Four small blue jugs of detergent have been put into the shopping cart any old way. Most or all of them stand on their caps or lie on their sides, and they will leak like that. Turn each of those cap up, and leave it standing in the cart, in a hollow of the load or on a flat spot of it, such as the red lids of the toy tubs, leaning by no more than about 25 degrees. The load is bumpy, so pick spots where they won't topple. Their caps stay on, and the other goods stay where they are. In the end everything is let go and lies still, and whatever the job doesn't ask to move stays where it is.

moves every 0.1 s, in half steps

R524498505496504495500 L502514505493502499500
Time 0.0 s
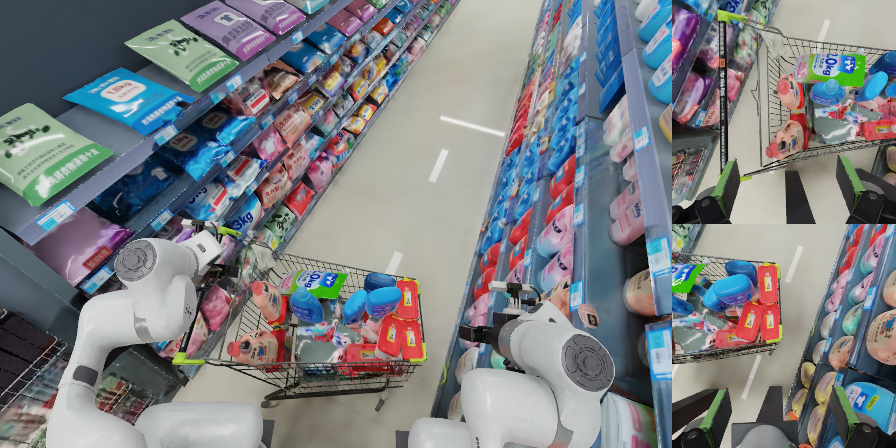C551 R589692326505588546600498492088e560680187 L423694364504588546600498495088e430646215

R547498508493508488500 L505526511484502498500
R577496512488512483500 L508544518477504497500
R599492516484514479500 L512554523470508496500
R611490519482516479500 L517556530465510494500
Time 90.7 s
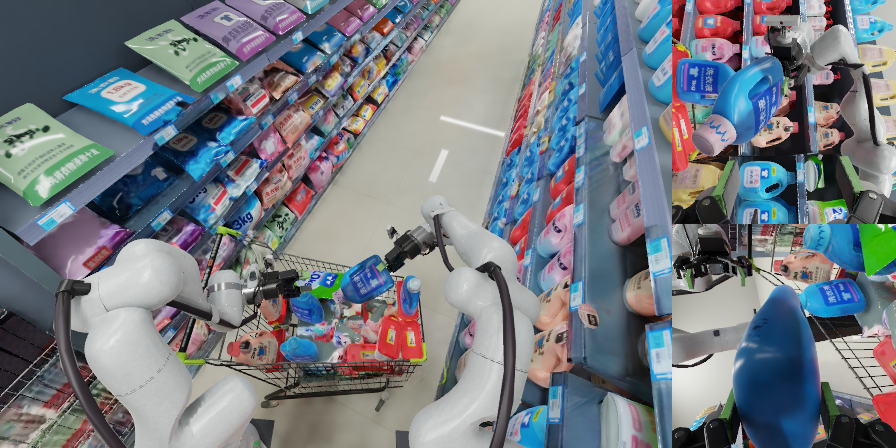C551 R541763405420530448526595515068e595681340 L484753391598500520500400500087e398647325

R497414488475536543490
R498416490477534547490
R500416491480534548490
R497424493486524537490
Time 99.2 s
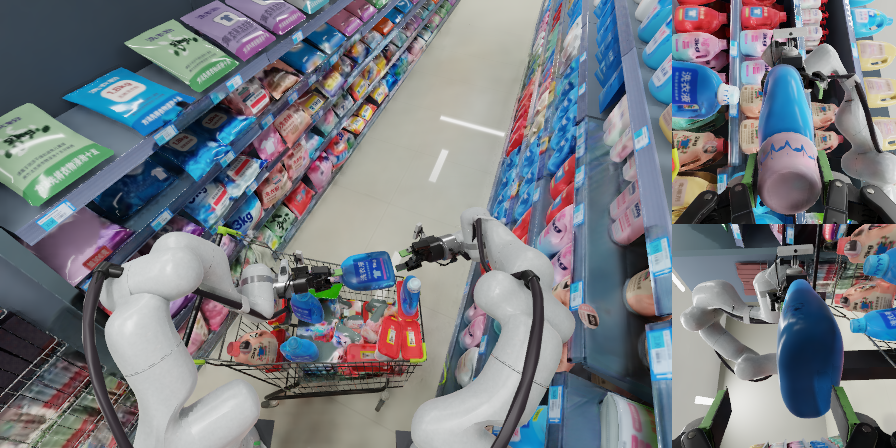C551 R555745406405500468500600499088e609677333 L508754397598495517495400500053e405655336

R553452451501494502500 L501498502499504512490
R535468454500494500500 L508496503498508525490
R519484463499494498500 L515494504496512537490
R508498473499494498500 L523494503497516547490
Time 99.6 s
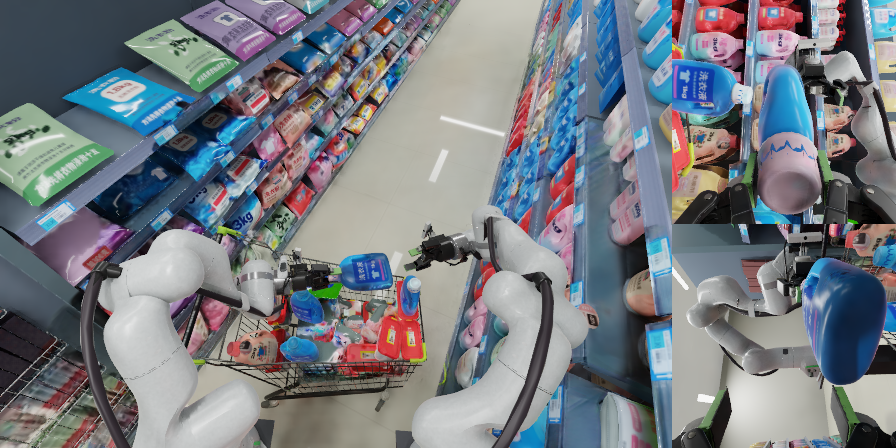C551 R560739403405500468500600499088e611672330 L507755399598507516506400502053e408651334

R501508478500494500500 L529492501496518552490
R503512481500494500500 L529492502497520554490
R504512485502494499500 L528492505499520553490
R504510489 L523494512499518553490
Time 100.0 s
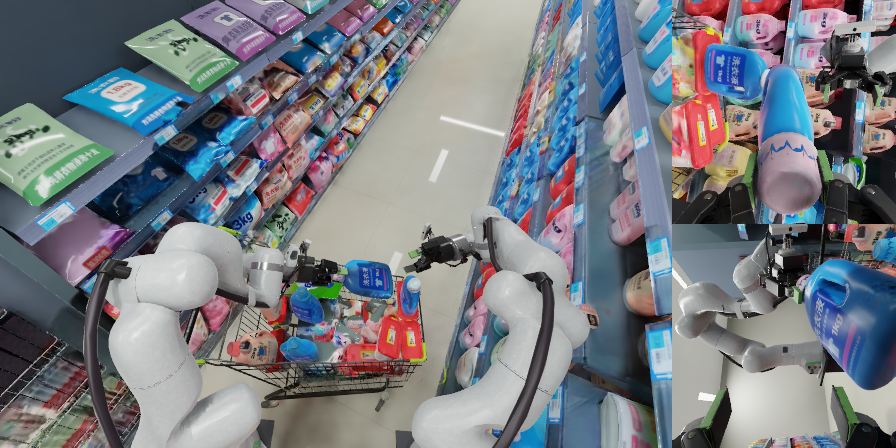C551 R560739401406500467501600498088e611671329 L511756397594533506533406504053e418641328

R504506494 L520494522503518551490
R503504497 L518492531505516550490
L519490540506514550490
L518490547508514549490
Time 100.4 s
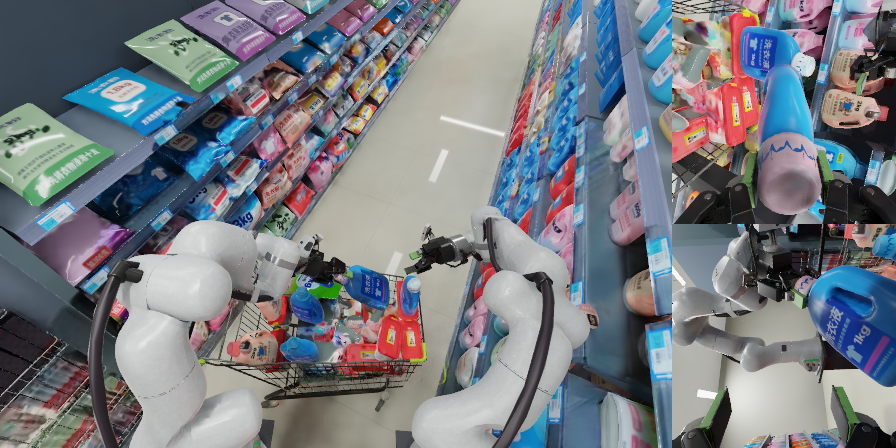C551 R560740400406500466501600499088e611671329 L513757396582557496557418501053e427636323

L520488550508512549490
L521486554510512548490
L521484558513512549490
L522482560516512547490
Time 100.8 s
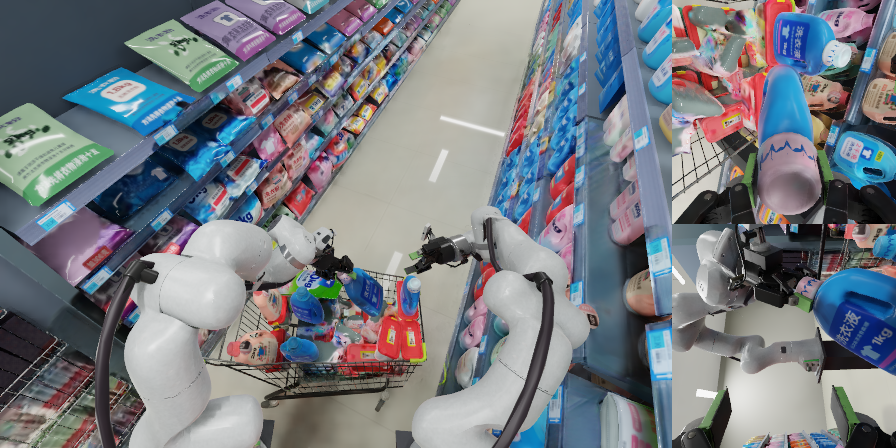C551 R560740400406500466500600500088e611671329 L515758396564576488576435495053e434635321

L523482562518512547490
L525480563520512546490
L526480565522512545490
L528478564522514545490
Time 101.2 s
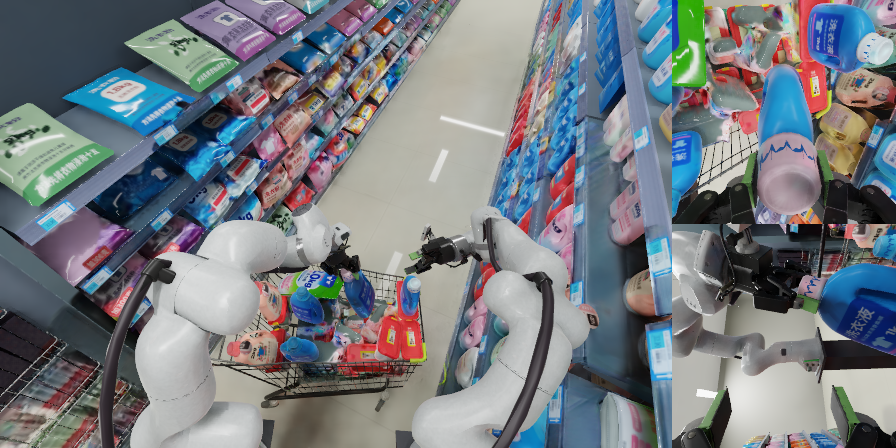C551 R560740400406500466500600500088e611671329 L516759398541590488589457487053e441635320

L532476563522516545490
L532476563522516545490
L535478565523518542490
L540488566526518539490
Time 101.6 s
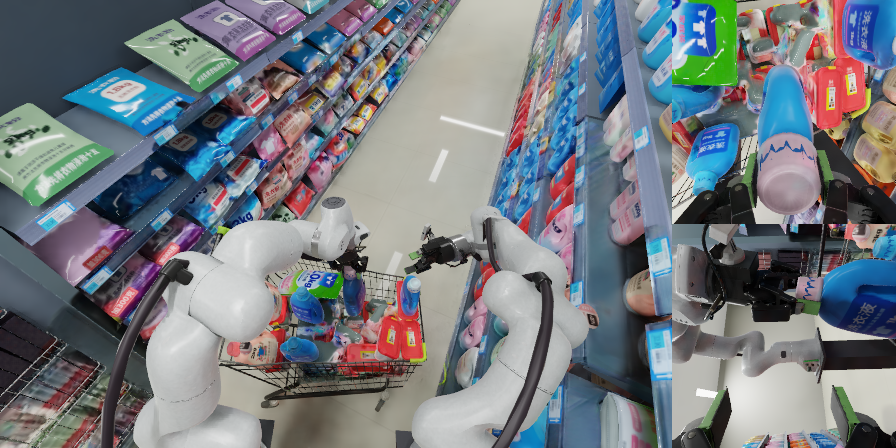C551 R560740400406500466500600500088e611672330 L516757399516598491596482477053e448636319

L542500567527518536490
L542520562527516523490
L540530557524514511490
L537532554522512501490
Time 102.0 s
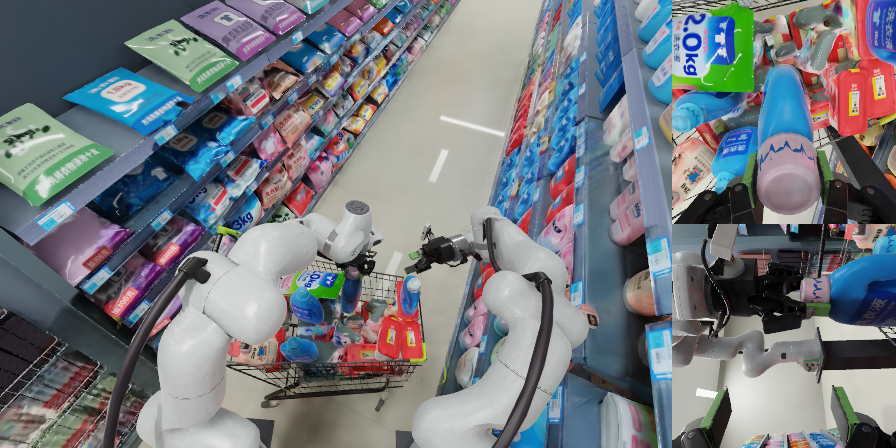C551 R560740400406500466500600500088e611672330 L518761400503600496596497471053e453638320

L532528554523512497490
L532520554524510494490
L532514547524510494490
L532510543523510497490
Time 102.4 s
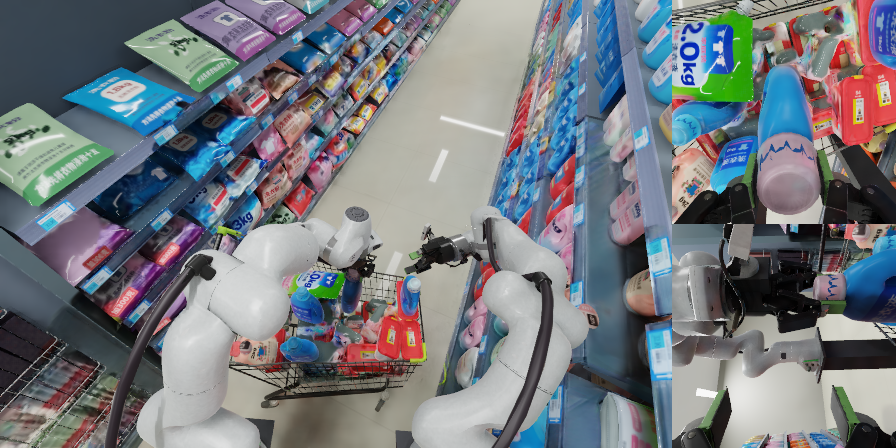C551 R560740400406500466500600500088e611672330 L519766402503600500595497470053e454639322

L533508540523510497490
L534508542523510497490
L534504542522510495490
L532498543520510496490
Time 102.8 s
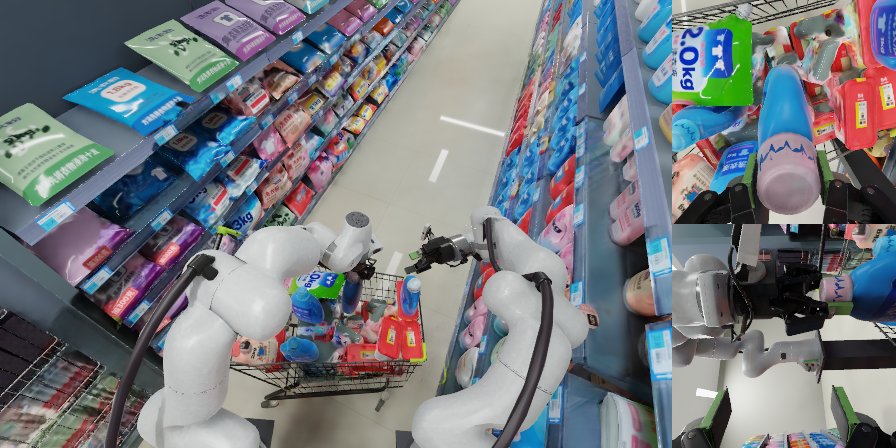C551 R560740400406500466500600500088e611672330 L519768401503600502595498469053e454640322

L532494543518508496490
L530490544518508496490
L533488545517508495490
L532488543517508495490
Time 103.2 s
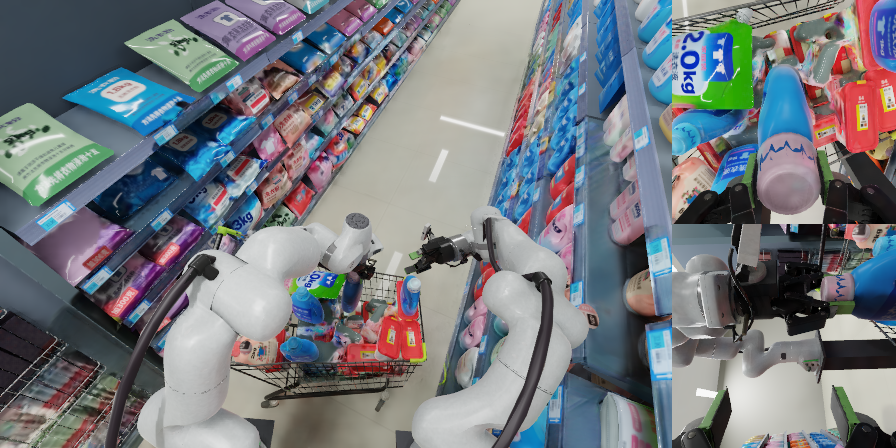C551 R560740400406500466500600500088e611672330 L519768403504600505595498468053e455640322

L529490537514508496490
L523494527510506498490
L515496520
L508500514
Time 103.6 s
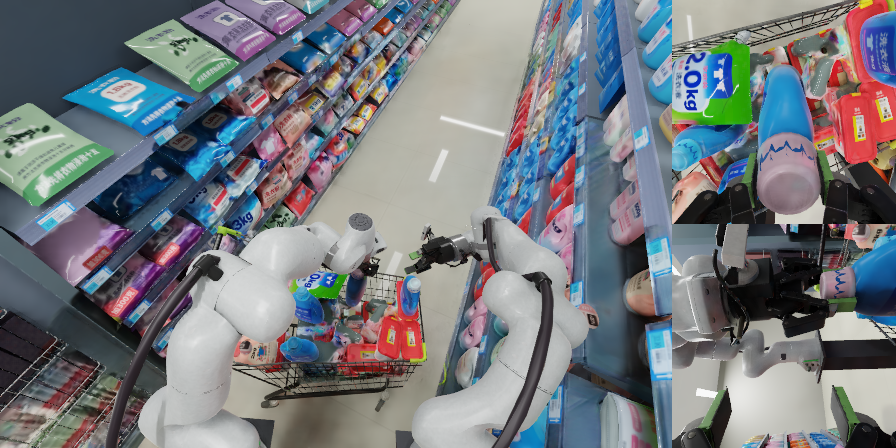C551 R560740400406500466500600500088e611672330 L523767406505599510594499465053e456640322

L501502508
L497502503
L496500500
hold
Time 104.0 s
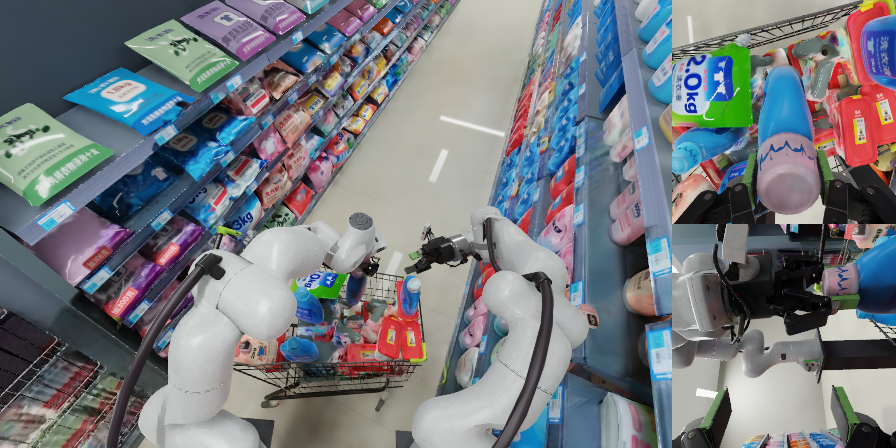C551 R560740400406500466500600500088e611672330 L523768407505599510594499465053e457641323

L498498496
L498498496
L498498496
L498498496
L498498496
L498498496
L498498496
L500516496502508499490
L502534495506514499490
L502564495506516499490
L504590494506516499490
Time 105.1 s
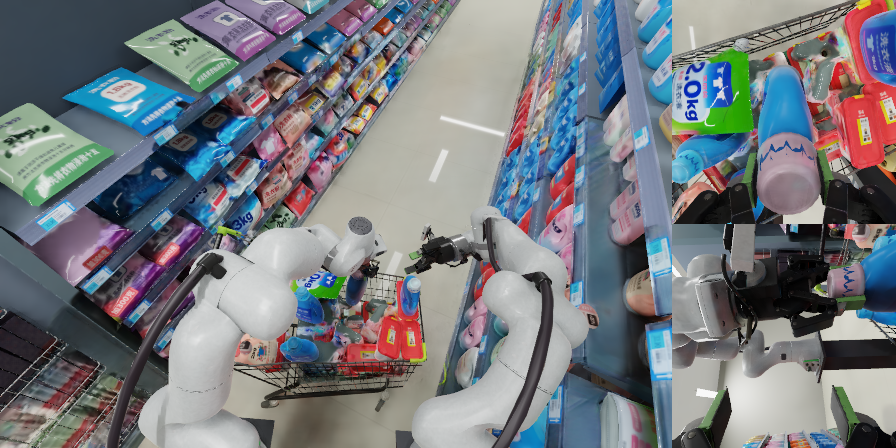C551 R560740400406500466500600500088e611672330 L523771407506599513591500459053e457642324

L502594495504512498490
L502600499502508499490
L501602502
L502590504
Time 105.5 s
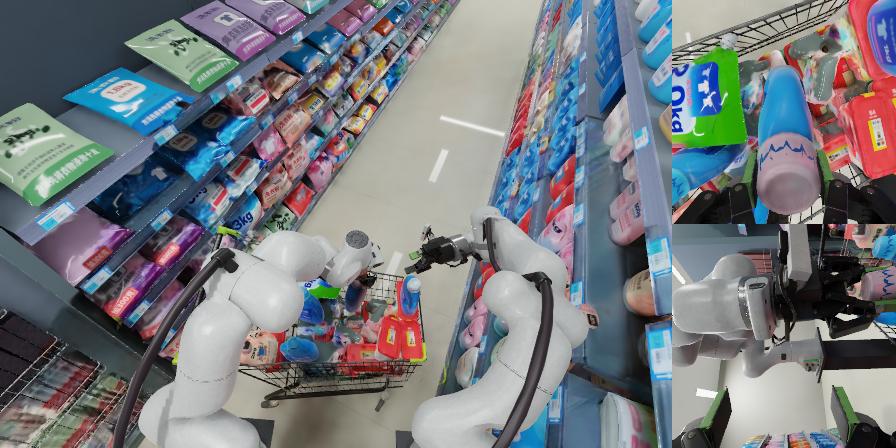C551 R560740400406500466500600500088e611672330 L523785405507599513590499455053e460648329

L503592507
L506594508
L507588510
L507594510
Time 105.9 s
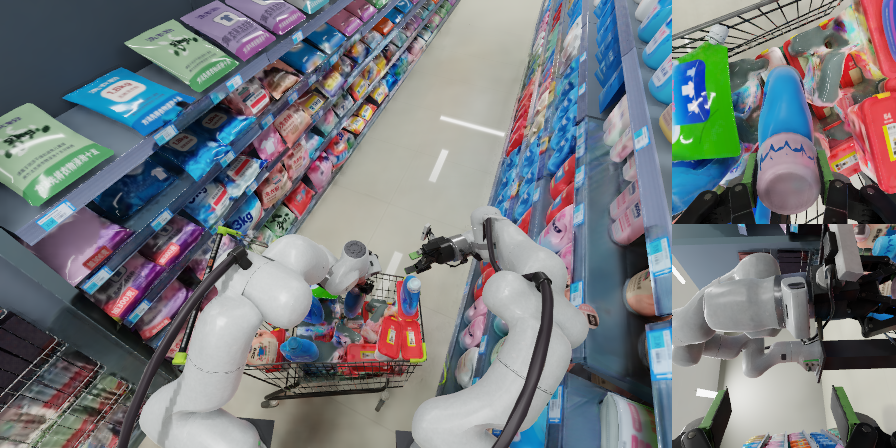C551 R560740400406500466500600500088e611672330 L522798405508599513589499454053e463655334

L507600510
L507594510
L506598508
L505604507
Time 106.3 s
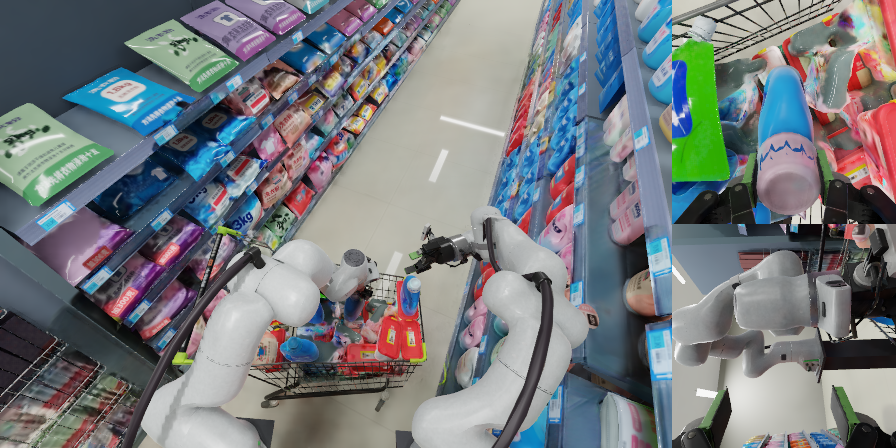C551 R560740400406500466500600500088e611672330 L523810406508599513589499454053e466664338

L504592505
L503594503
L501594502
L501588502
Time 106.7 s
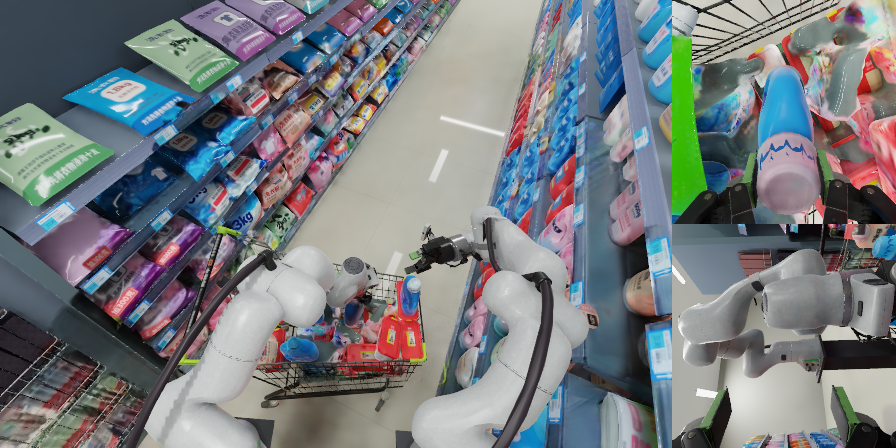C551 R560740400406500466500600500088e611672330 L523822406508599513589499454053e469673341

L501584502
L499570503
L498556501
L498544501
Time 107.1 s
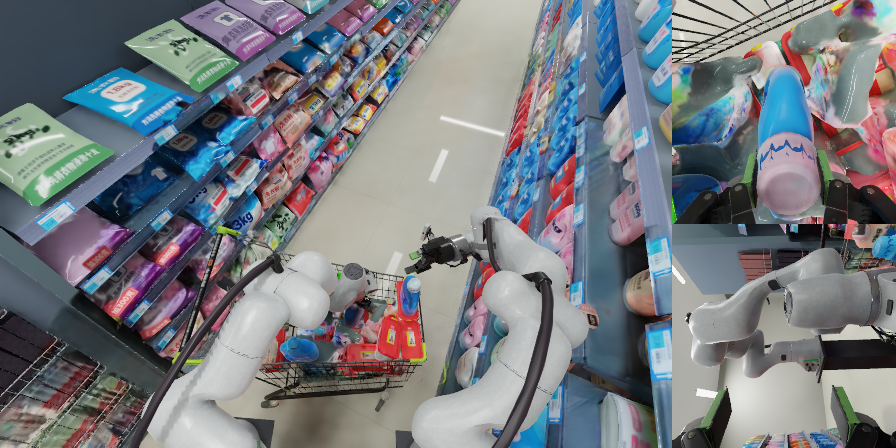C551 R560740400406500466500600500088e611672330 L524831406508599513589499454053e471681343

L498538501
L498536501
L497536499
L496532500
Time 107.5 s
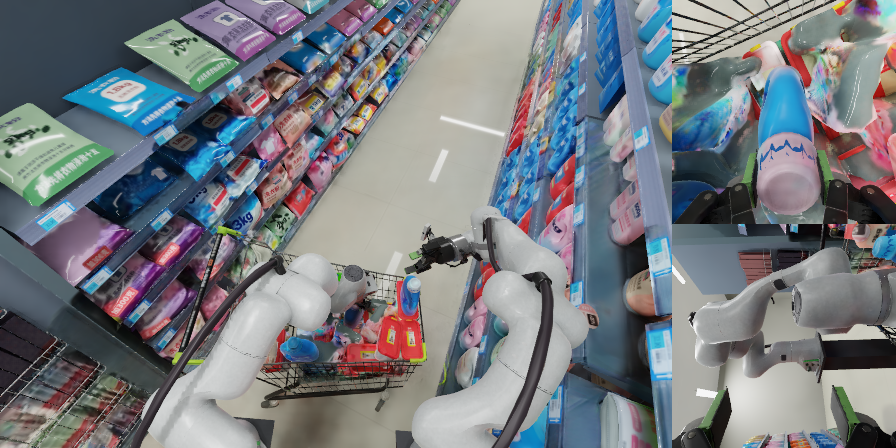C551 R560740400406500466500600500088e611672330 L524834407508599513589499454053e472684343

L495526498
L495520498503496503514
L495514498503496503512
L495512498503496503512
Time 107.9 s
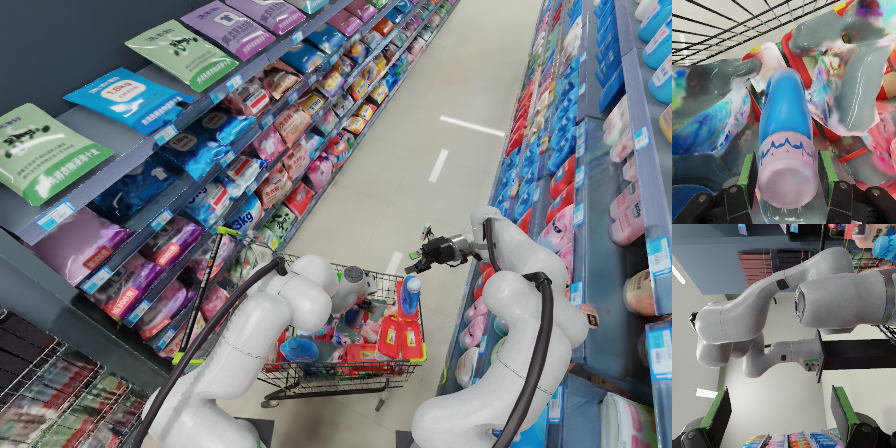C551 R560740400406500466500600500088e611672330 L525835408509599514589499454062e472685343

L493514494501498502506
L484522483
L482526479
L483526481
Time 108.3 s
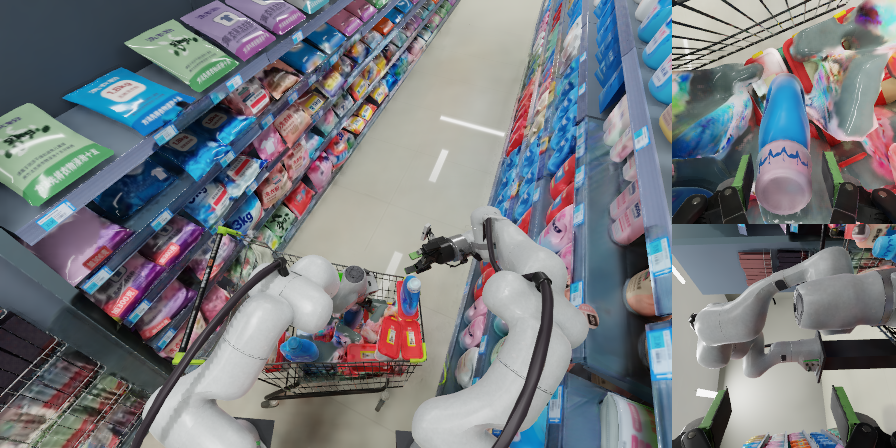C551 R560740400406500466500600500088e611672330 L524835408508599515589500455065e473685343

L488522483
L493514490
L498506496
hold
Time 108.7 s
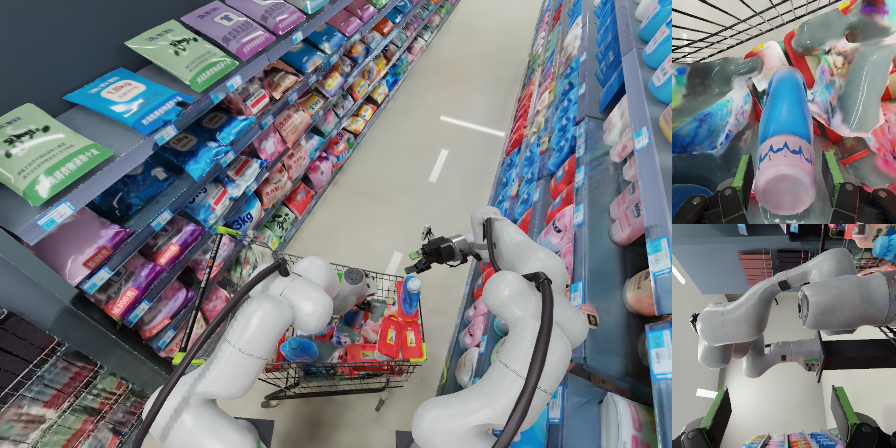C551 R560740400406500466500600500088e611672330 L523837407507599514589500455065e473685343

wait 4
L498484496
L498466495
L497428493
L495392489
L495354485
L496330480
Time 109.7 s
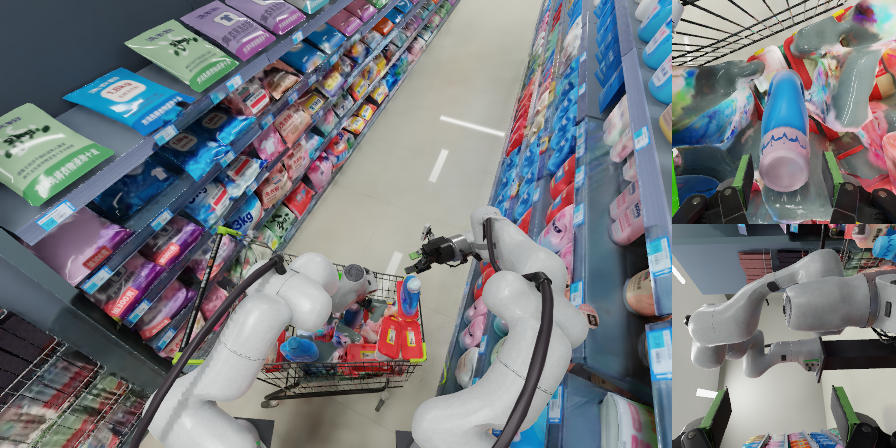C551 R560740400406500466500600500088e611672330 L524827407508599515589500455065e472678341

L495318474
L491360474
L490364472
L490366472
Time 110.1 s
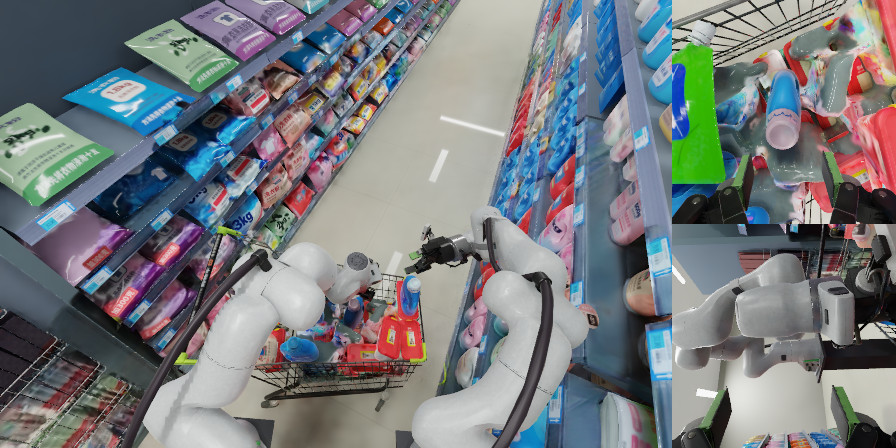C551 R560740400406500466500600500088e611672330 L524808405507599516589501454065e468662335

L494354472
L494380476
L494414481
L492450482
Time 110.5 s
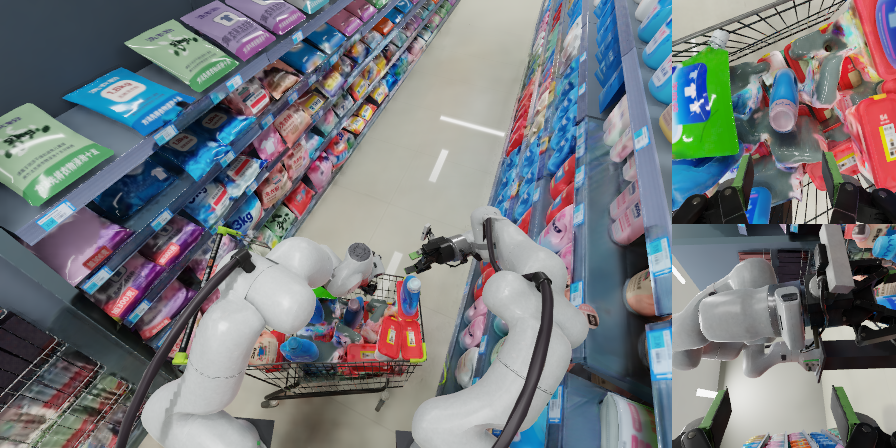C551 R560740400406500466500600500088e611672330 L524793404506599516589502454065e465652330

L495476485
L499486487
L502484490
L502482495
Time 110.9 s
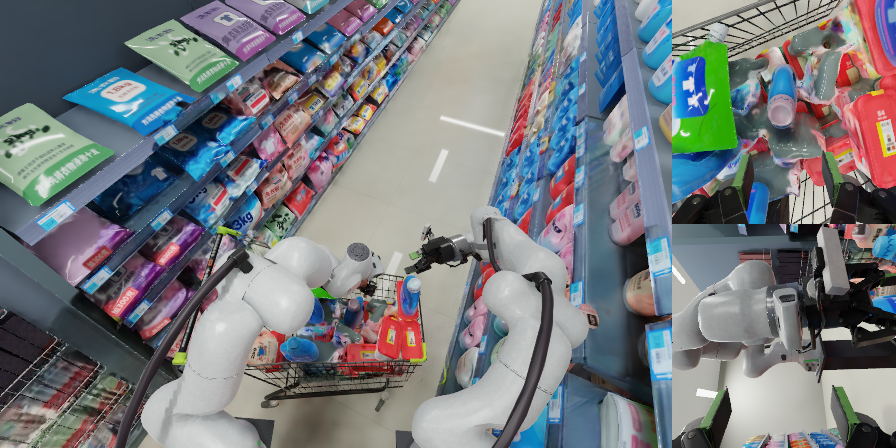C551 R560740400406500466500600500088e611672330 L524793403507599514589500455065e464651330

L499482498
L497484499
L497490499
L499496498
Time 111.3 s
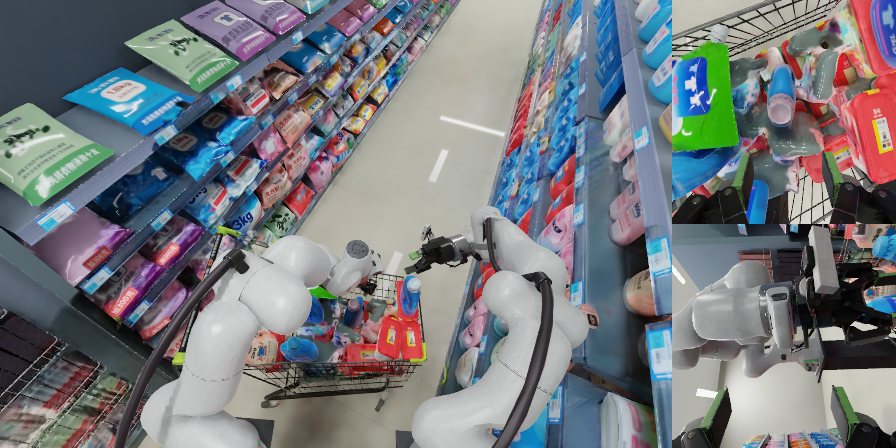C551 R560740400406500466500600500088e611672330 L524790402507599514589500455065e463650329

hold
L502504499
L502504499
L501504502
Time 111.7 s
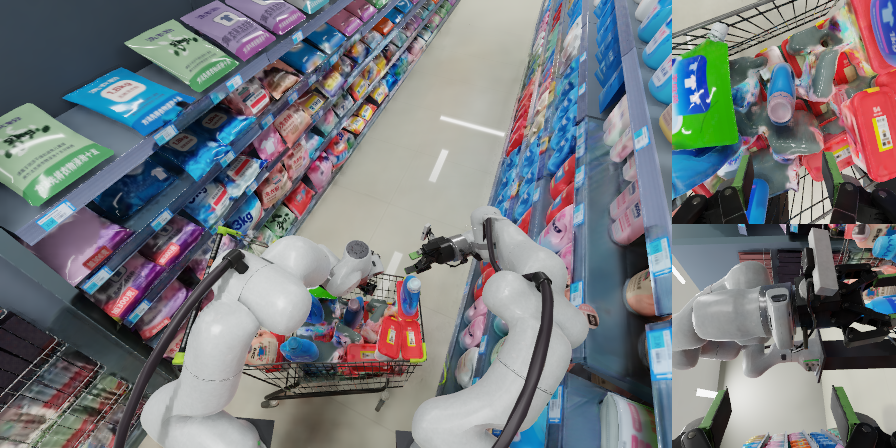C551 R560740400406500466500600500088e611672330 L523790402507599514589500455065e463650329

L503504501
L503502503
L503502503
L503502503
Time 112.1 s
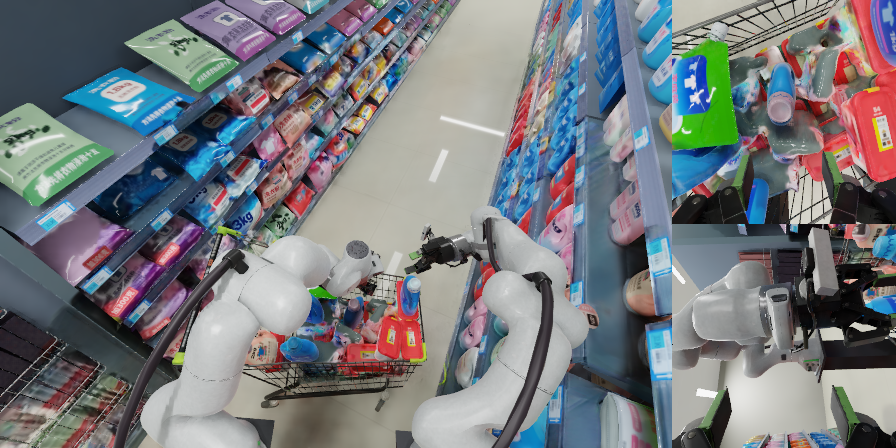C551 R560740400406500465500600500088e611672330 L523790402507599514589500455065e463650329

L503502503
L503502503
L503502503
L502502504
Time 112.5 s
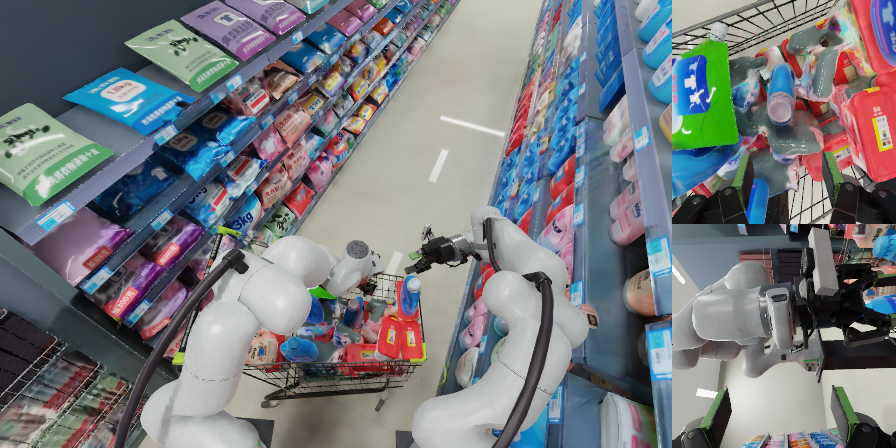C551 R560740400406500465500600500088e611672330 L523790402507599514589500455065e463650329

L503502503
L503502503
L503502503
L502502504
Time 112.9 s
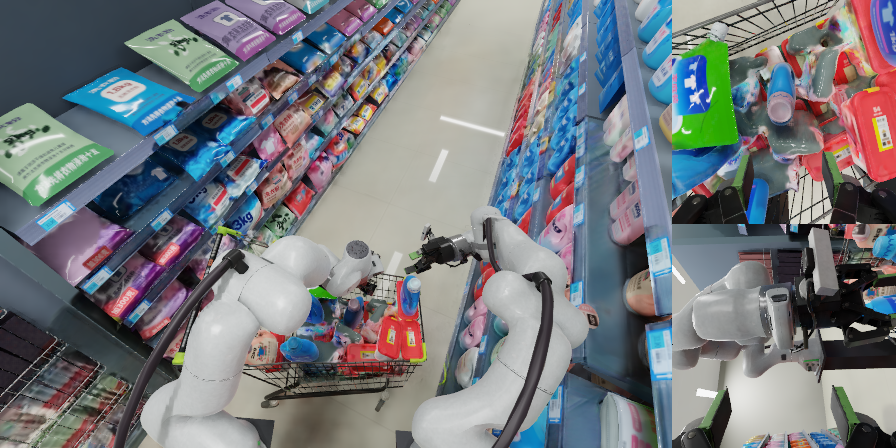C551 R560740400406500465500600500088e611672330 L523790402507599514589500455065e463650329

L502502504
L502502504
L502502504
done
